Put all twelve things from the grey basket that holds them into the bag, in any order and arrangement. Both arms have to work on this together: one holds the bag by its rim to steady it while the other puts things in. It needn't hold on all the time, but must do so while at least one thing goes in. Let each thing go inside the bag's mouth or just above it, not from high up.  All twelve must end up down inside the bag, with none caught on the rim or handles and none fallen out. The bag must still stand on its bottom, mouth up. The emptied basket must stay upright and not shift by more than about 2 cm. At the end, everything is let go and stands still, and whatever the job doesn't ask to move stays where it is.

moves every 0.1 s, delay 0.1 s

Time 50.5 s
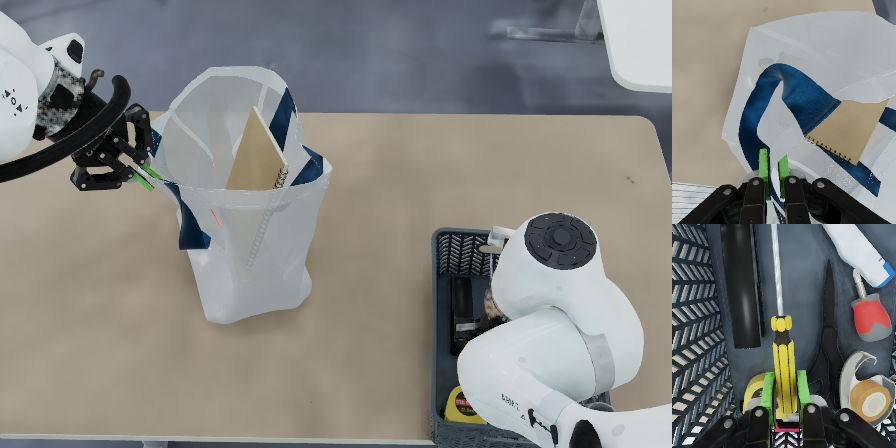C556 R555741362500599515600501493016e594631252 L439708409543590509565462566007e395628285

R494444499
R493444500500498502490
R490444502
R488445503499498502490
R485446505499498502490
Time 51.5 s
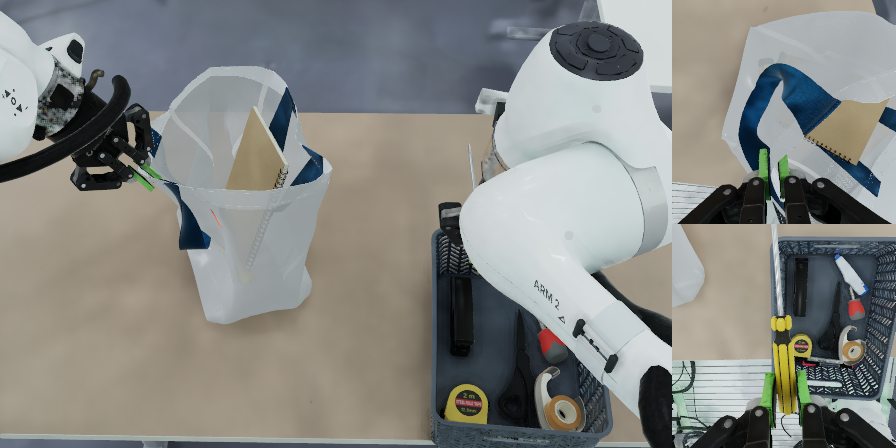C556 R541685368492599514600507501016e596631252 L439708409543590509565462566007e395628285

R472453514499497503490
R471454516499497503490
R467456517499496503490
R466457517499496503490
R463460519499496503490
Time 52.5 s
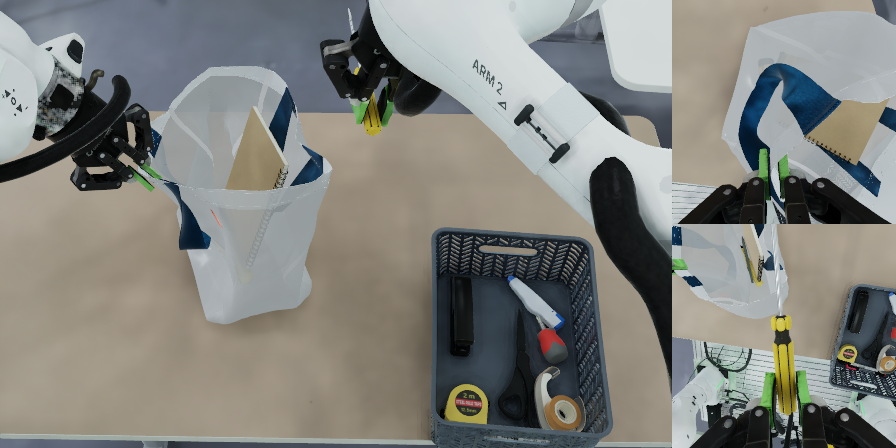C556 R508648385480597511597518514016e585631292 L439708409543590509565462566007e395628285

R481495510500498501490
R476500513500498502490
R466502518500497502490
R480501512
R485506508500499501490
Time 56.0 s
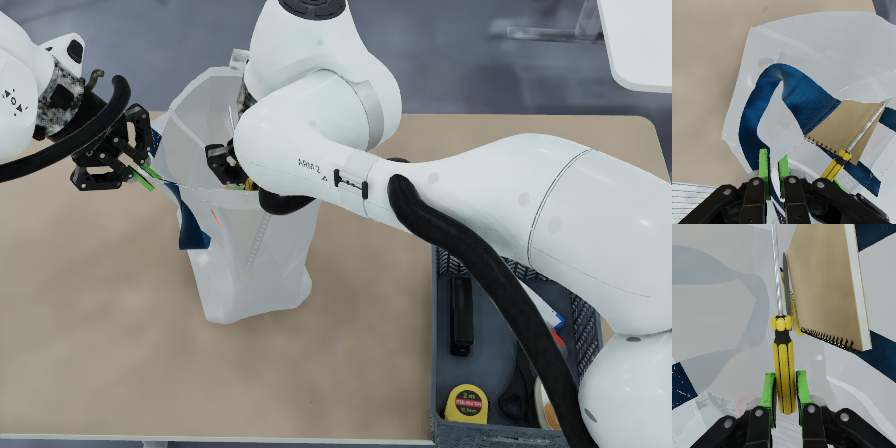C556 R471710405472596507594526522016e572643315 L439708409543590509565462566007e395628285

hold
hold
hold
hold
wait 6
R501500500500500500531
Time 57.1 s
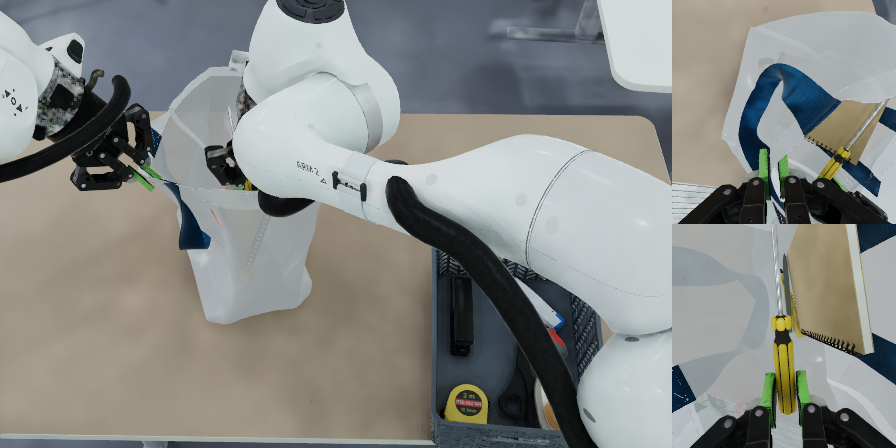C556 R470711405472596508594526522016e572643315 L439708409543590509565462566007e395628285

R500499500500500500531
R507480498500500500531
R514461496500501500523
R529452491500502500515
R536459488500503501506
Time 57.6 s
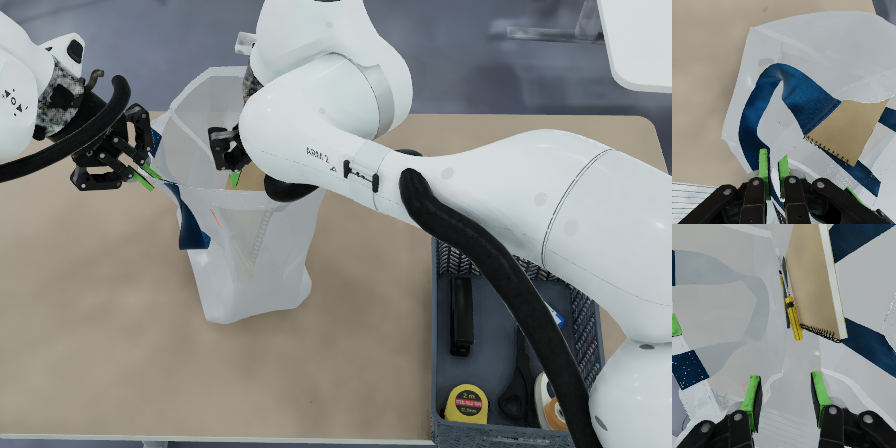C556 R474700404472596509594526521045e574640311 L439708409543590509565462566007e395628285

R537480489
R535490490500502501500
R532495491500503501500
R520496494
R521499493501501501500
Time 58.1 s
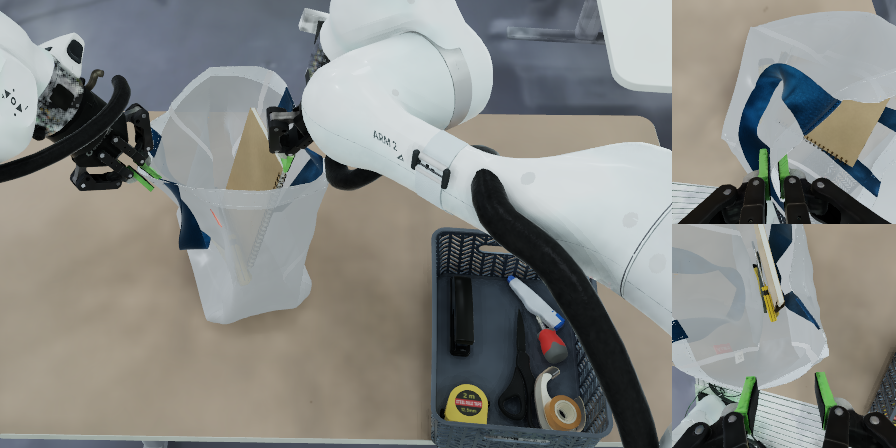C556 R493690400472595512595526516048e583632297 L439708409543590509565462566007e395628285

R526503493501502501500
R537503491501503501500
R523500492
R519505493500501501500
R524509494501502501500
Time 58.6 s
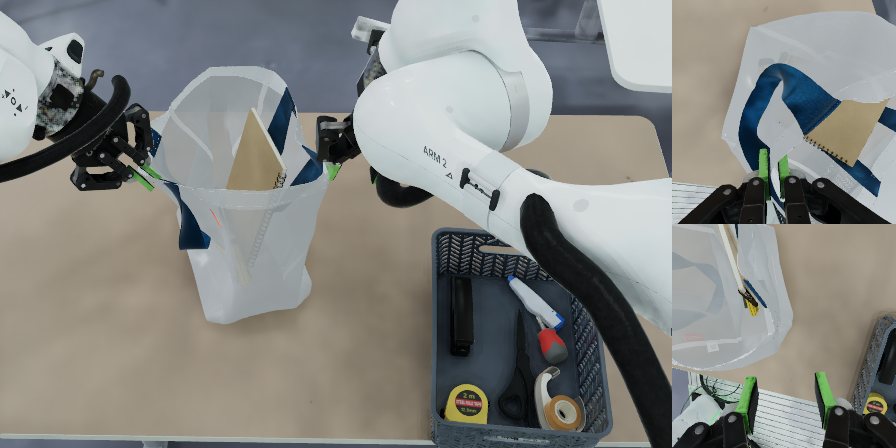C556 R506690397471595514595527513048e587629286 L439708409543590509565462566007e395628285

R536510492501503501500
R522504491
R518509493501502501500
R523514495501503501500
R533517492502504501500
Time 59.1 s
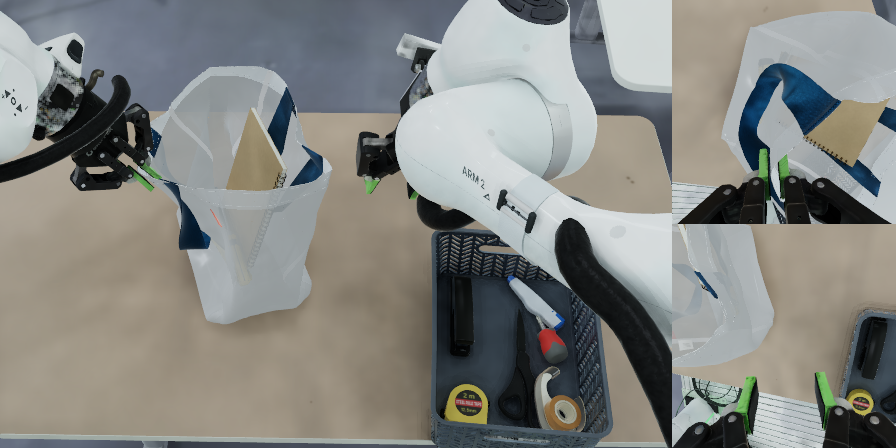C556 R519694394471594517596527509048e591628277 L439708409543590509565462566007e395628285

R520508493
R517511494501502501500
R522516494500503501500
R531521493501504501500
R518512494
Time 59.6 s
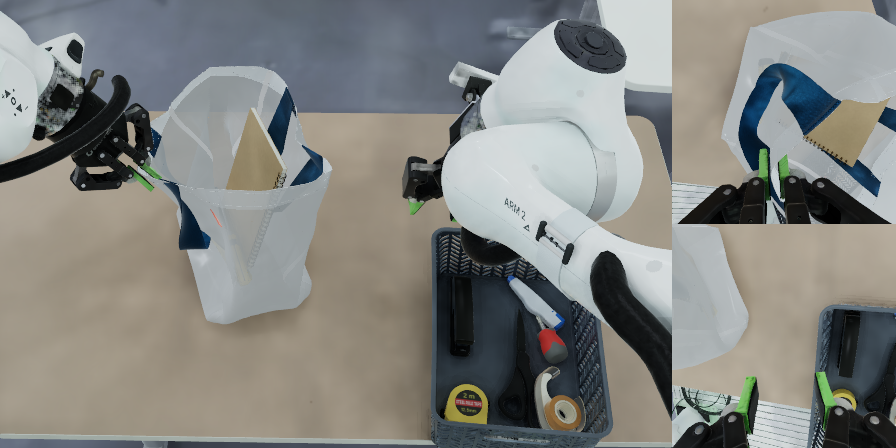C556 R533702391472594520596528503048e594628268 L439708409543590509565462566007e395628285

R515514495502502501500
R519519496501503501500
R528526493502504501500
R517514495
R513515495501501501500
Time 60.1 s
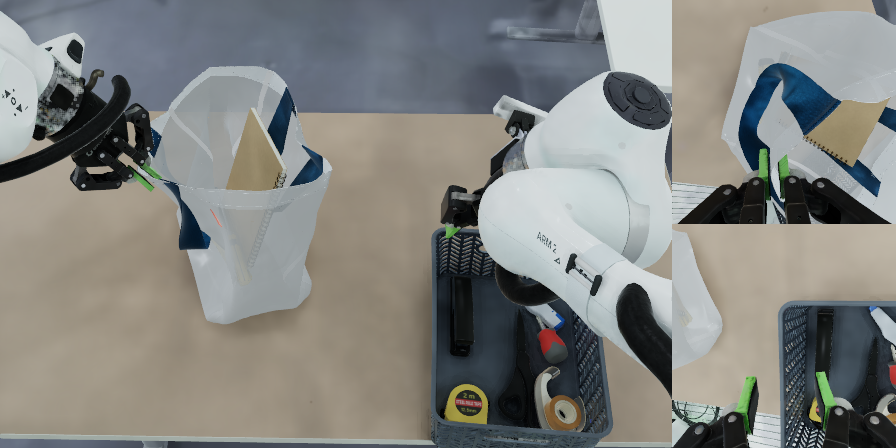C556 R544711388472593524596529498048e596629262 L439708409543590509565462566007e395628285

R515522496501502501500
R522531495501503501500
R513520496
R506519497501502500500
R505526498
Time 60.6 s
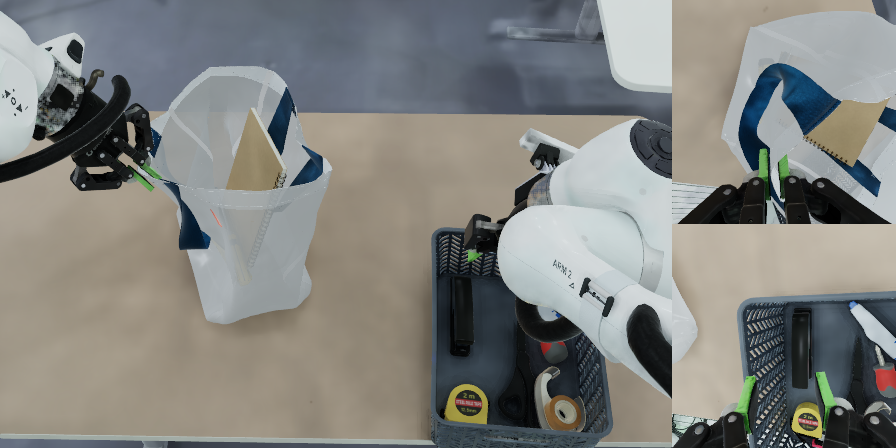C556 R552722386472592526595530495048e597629260 L439708409543590509565462566007e395628285

R508536497501502500500
R504524500
R498516502
R494515501
R495519501
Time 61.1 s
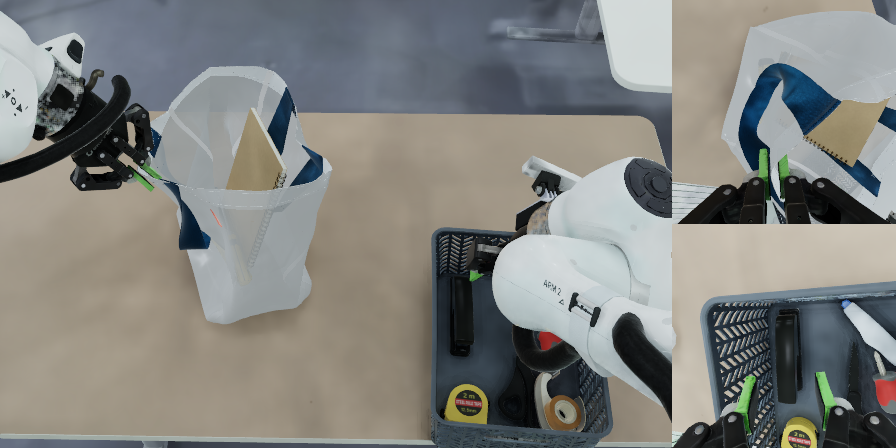C556 R554734385473592528595530493048e596629263 L439708409543590509565462566007e395628285

R496515502
R496510501
R497508501501501501500
R497508501
R497508501
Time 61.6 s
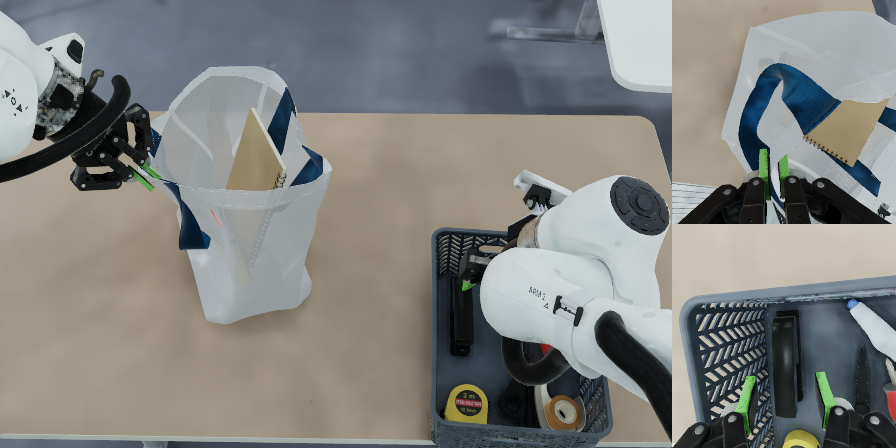C556 R553740386472592529595531492048e596628267 L439708409543590509565462566007e395628285

R497508501
R498508501
R498505501
R498502501
hold
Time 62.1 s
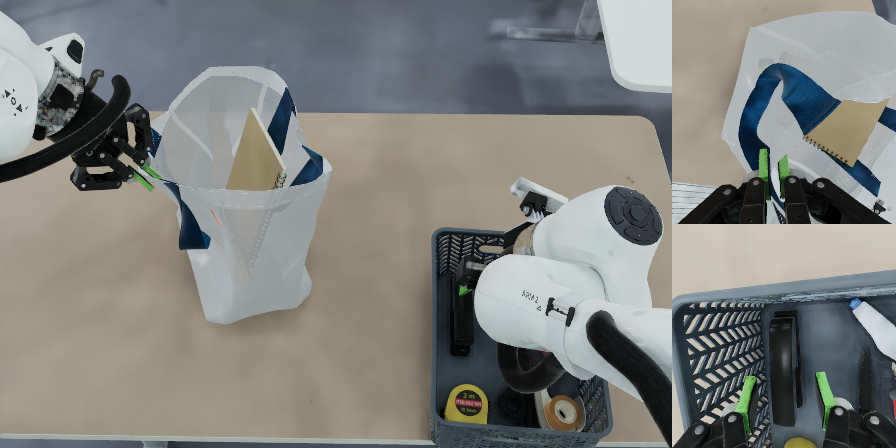C556 R552743385472592529595531492048e595628270 L439708409543590509565462566007e395628285

hold
hold
R495511501
R493520501
R492523502
R496511501
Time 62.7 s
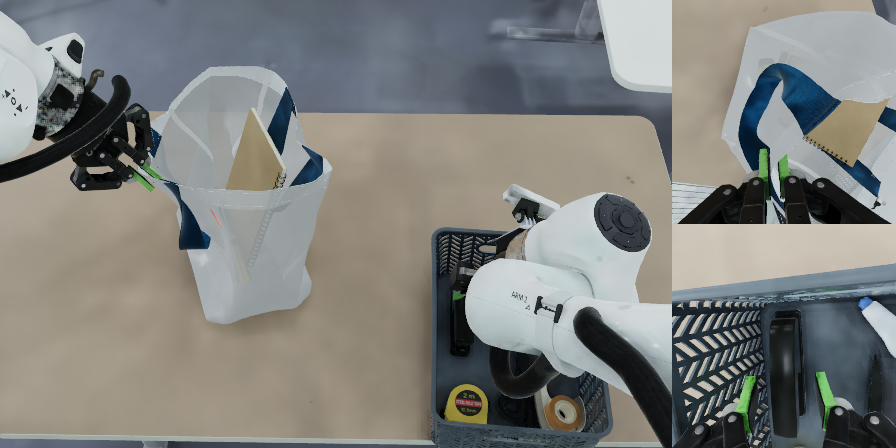C556 R550749386472592528595531492048e594628274 L439708409543590509565462566007e395628285

R497506500
R497508500
R497512500
R497510501
R497506501
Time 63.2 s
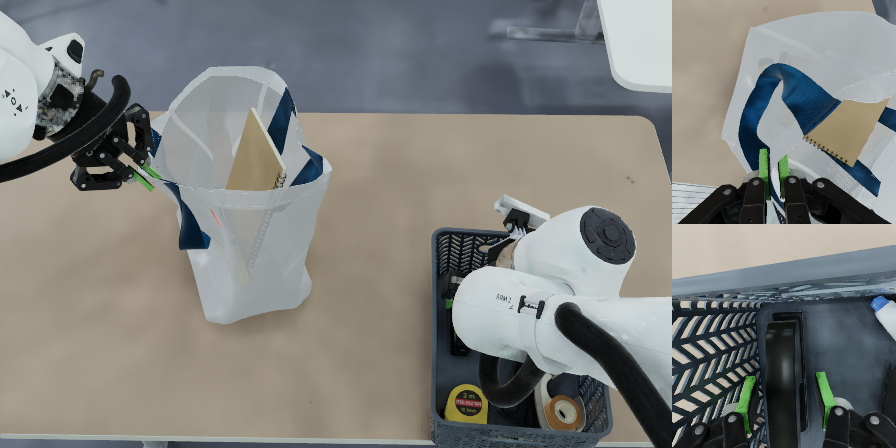C556 R548754386472592529595531492048e592628279 L439708409543590509565462566007e395628285

R497505501
R498507501
R498507501
R498504501
hold
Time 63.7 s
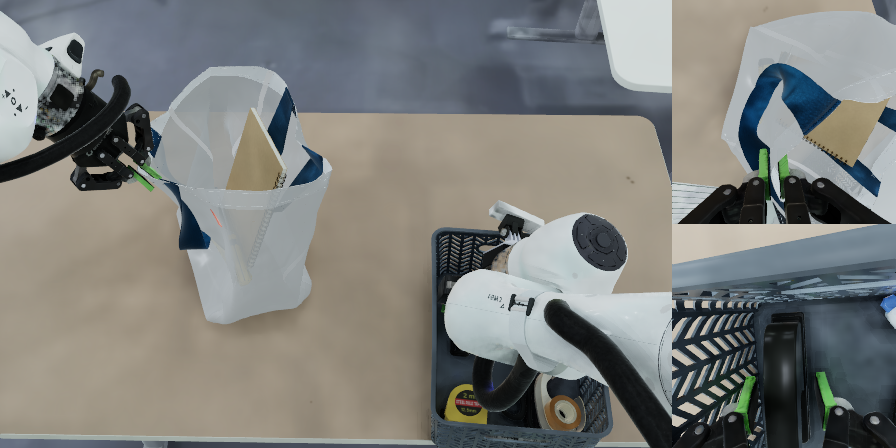C556 R547757386472592529595531492048e591628283 L439708409543590509565462566007e395628285

hold
hold
hold
R500500500500500500460
R500501500499500500460
R500501500499500500460
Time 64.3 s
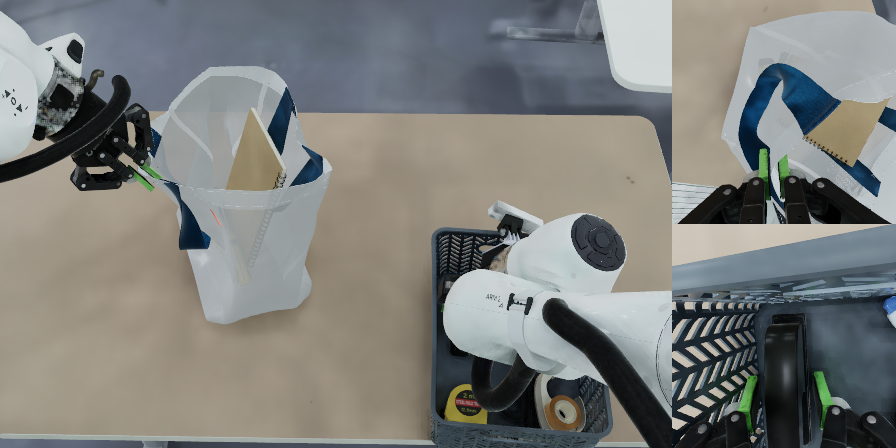C556 R547757386472592529595531492040e591628283 L439708409543590509565462566007e395628285

R500500500500500500464
R501502498500499499469
R501503498500500499472
R501502498499500500472
R501502498499500500472
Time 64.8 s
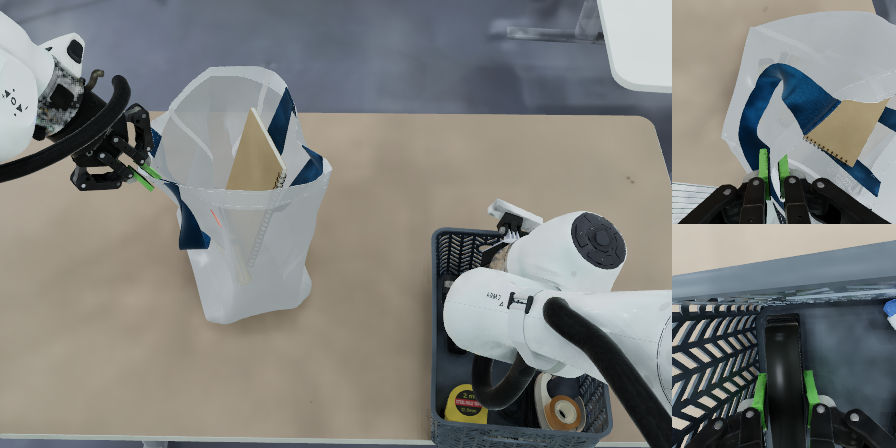C556 R547757387472592529595531493027e592628282 L439708409543590509565462566007e395628285

R501502498
R501502498
R506489496
R511476493
R516456492501500500490
R515445492
R510443494501499499490
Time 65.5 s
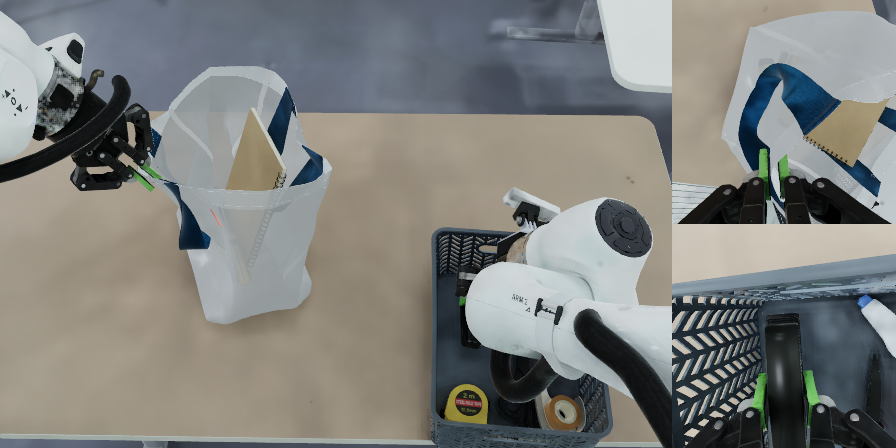C556 R551745384472592529595531493027e595628271 L439708409543590509565462566007e395628285

R506443498501499499490
R496443504502499499490
R490444506502499499490
R481447510503498498490
R477449513503498498490
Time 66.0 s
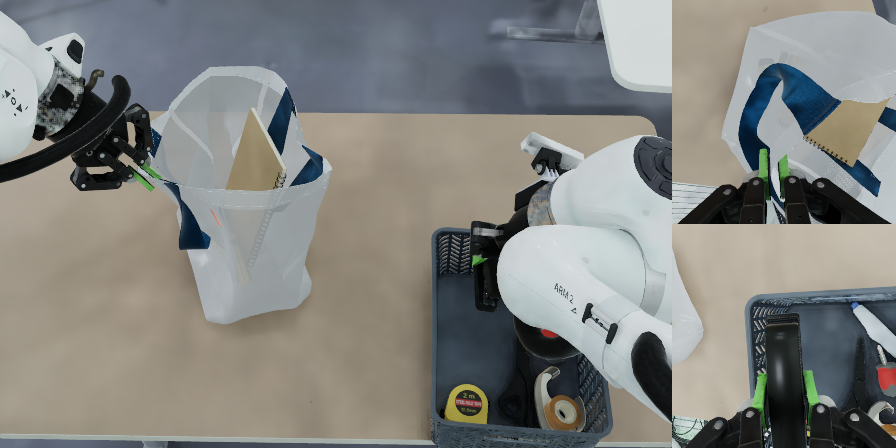C556 R550717385472591532595530497027e597630255 L439708409543590509565462566007e395628285

R471454516503499499490
R467457518502499499490
R464461520503498499490
R462462521503498499490
R461465522503499499490
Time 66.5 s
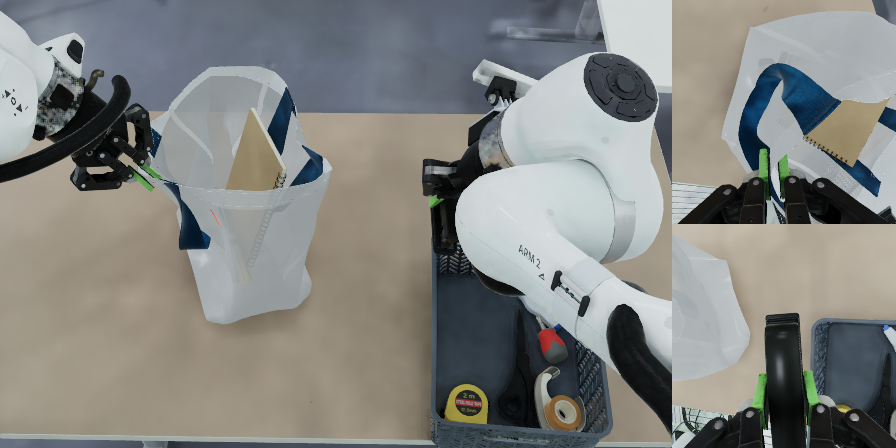C556 R533694393472589536596529503027e594629260 L439708409543590509565462566007e395628285

R459467523503499499490
R464475521503499499490
R469481517
R473484515502499499490
R482487511
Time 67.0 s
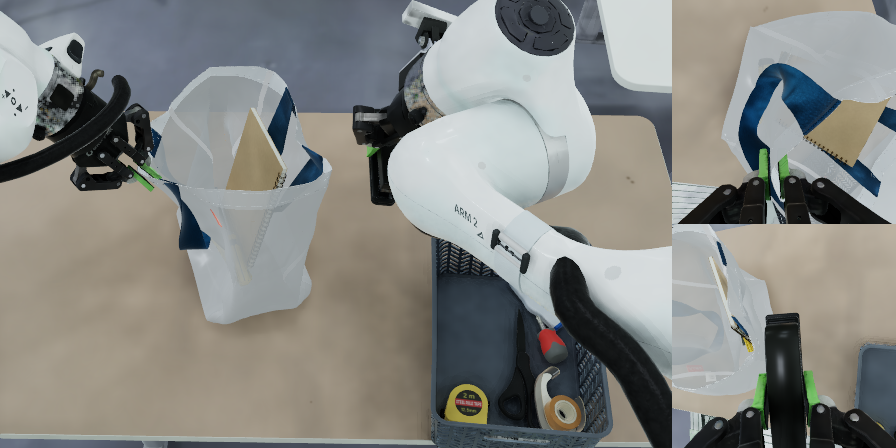C556 R513682402471588539596528507027e590628274 L439708409543590509565462566007e395628285

R481490511
R476490513502500499490
R466488517503499499490
R479492512
R482495512501500500490
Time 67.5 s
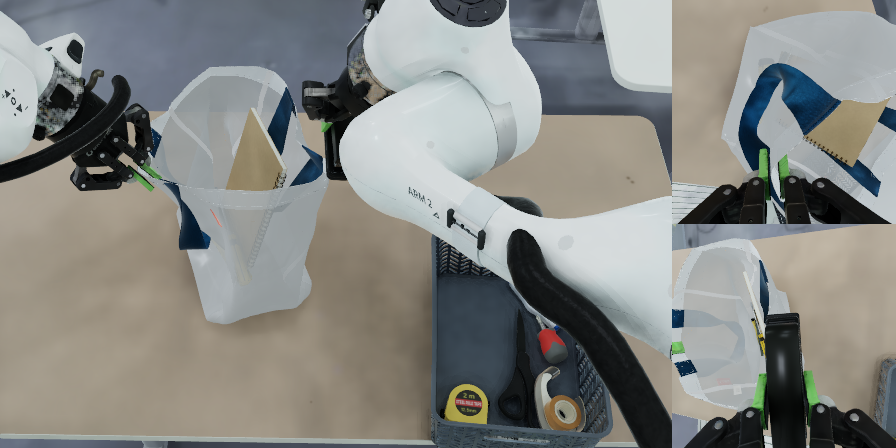C556 R500678408471587541596527510027e586629285 L439708409543590509565462566007e395628285

R476495513502499500490
R465497517
R478497514
R482500513502500500490
R478503512503499499490
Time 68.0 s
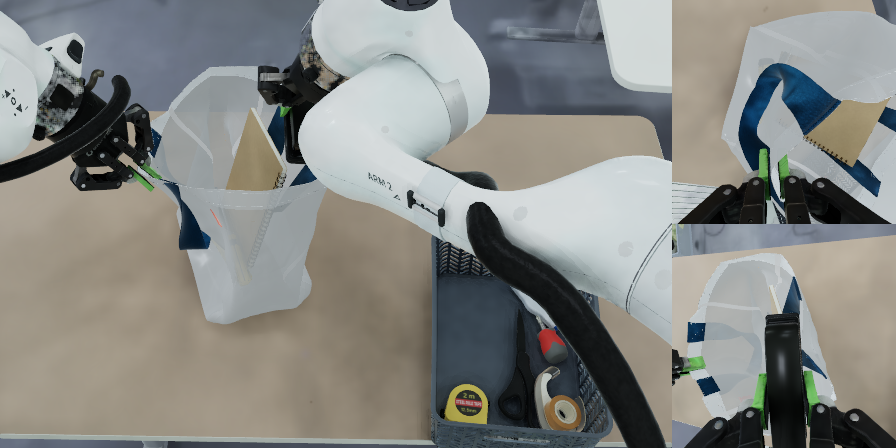C556 R488679415470586542596527512027e582632297 L439708409543590509565462566007e395628285

R466508516503499500490
R478505514
R485506512
R483510510502500500490
R473520513
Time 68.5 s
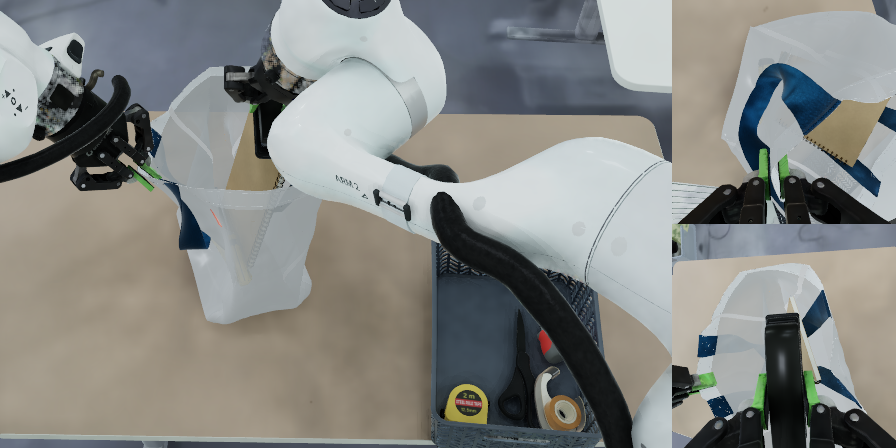C556 R477684420470585543595526514027e578636306 L439708409543590509565462566007e395628285

R482513513
R489511510502500500490
R488515507
R482526508
R487519510
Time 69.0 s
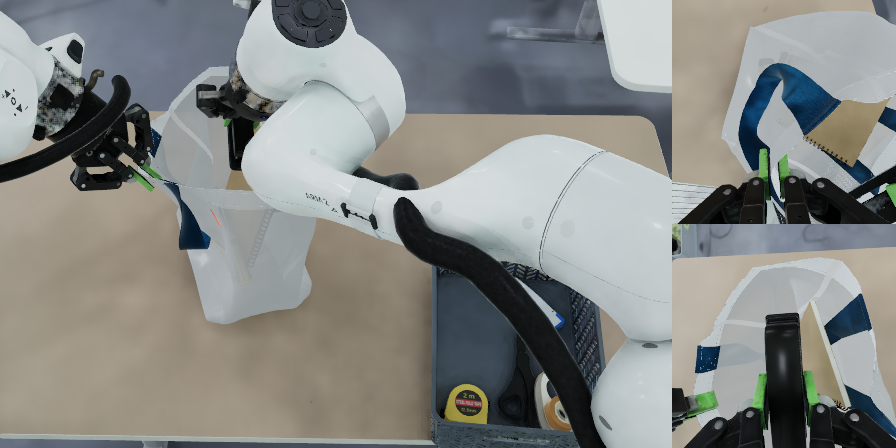C556 R467696424470585544595526516027e573642313 L439708409543590509565462566007e395628285

R494509508
R496507504
R494512503
R495510505502500500490
R497505505
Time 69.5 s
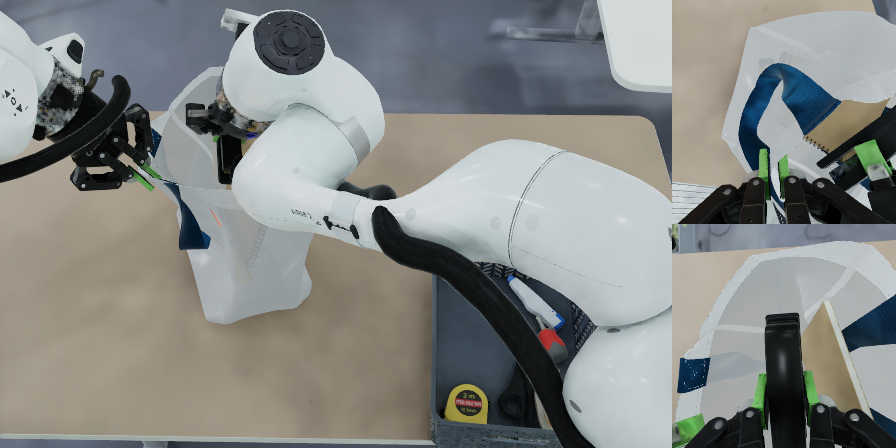C556 R463705426470585544595526516027e570646318 L439708409543590509565462566007e395628285

R497503503
R497503503
R498502504
R498501503
R497502503
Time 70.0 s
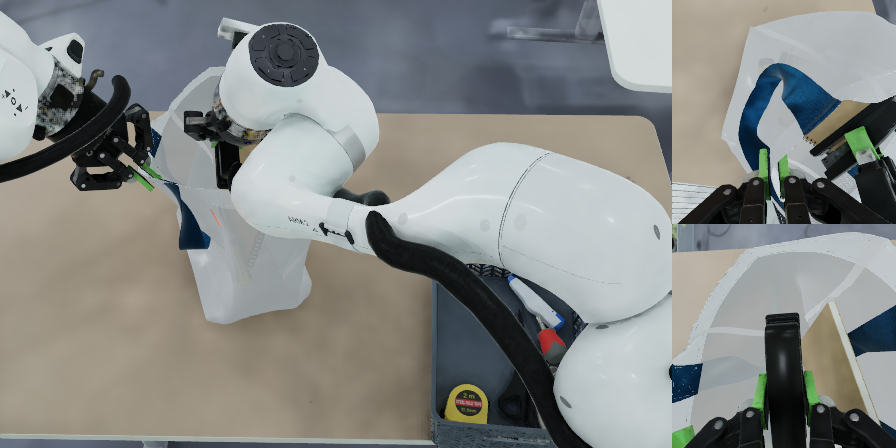C556 R462709427470584545595525516027e569647319 L439708409543590509565462566007e395628285

R498500503
R500497503
R500495502
R500495502
R500496501
R501496502
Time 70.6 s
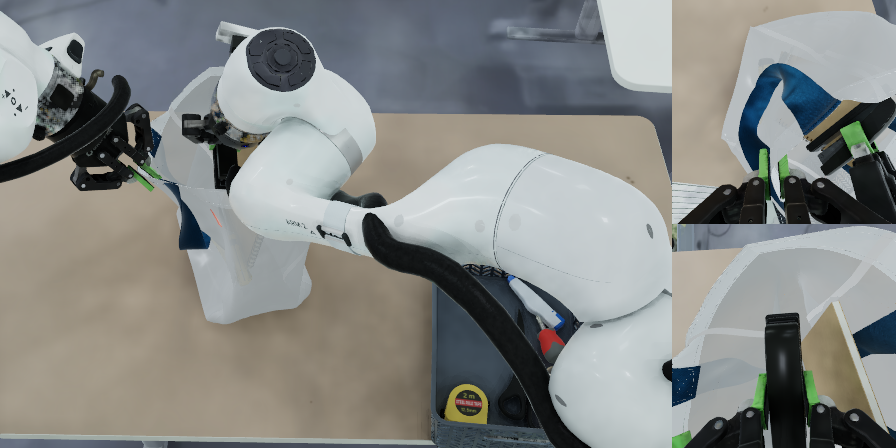C556 R461710427470584545595525516027e568648320 L439708409543590509565462566007e395628285

R501497501
R501498500
hold
hold
hold
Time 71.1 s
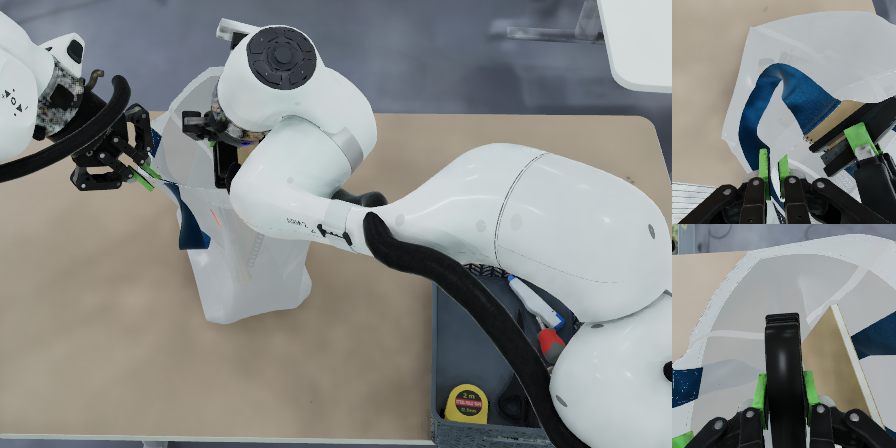C556 R461709428470584545595526516027e568648320 L439708409543590509565462566007e395628285

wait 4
R500499501500500500514
R500498501500500500509
R509483494500501500509
R518469487499501499500
R531463477498502497500
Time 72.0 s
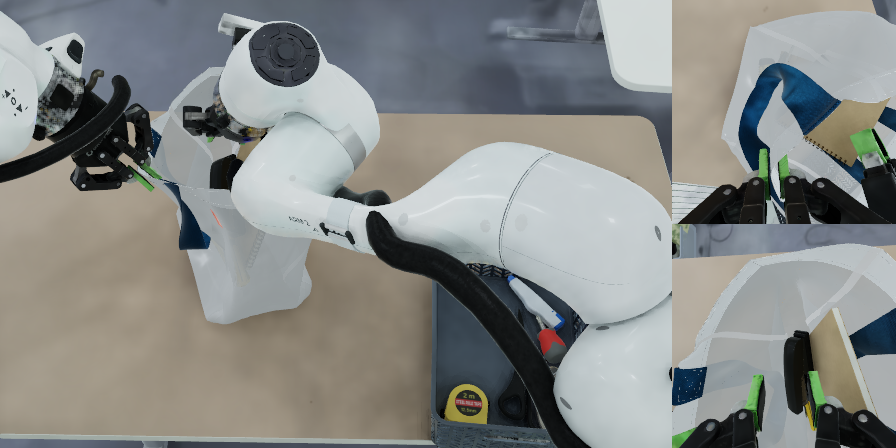C556 R463705427470583546595526515036e570646317 L439708409543590509565462566007e395628285

R535468474497502496500
R533483476498502497500
R529490479498501498500
R527494480498502498500
R529494480497502497500
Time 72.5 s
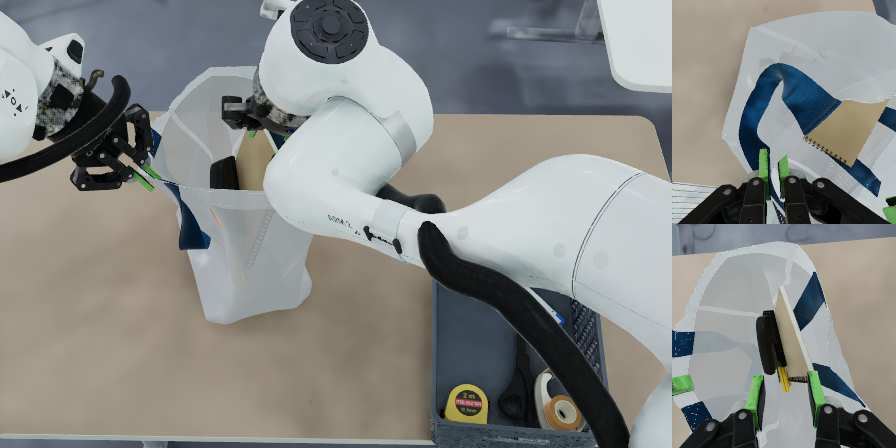C556 R480692416477586546597521510036e578635302 L439708409543590509565462566007e395628285

R530496479497502497500
R529498479497502497500
R529501480498502497500
R530502479497502497500
R530502479497502498500
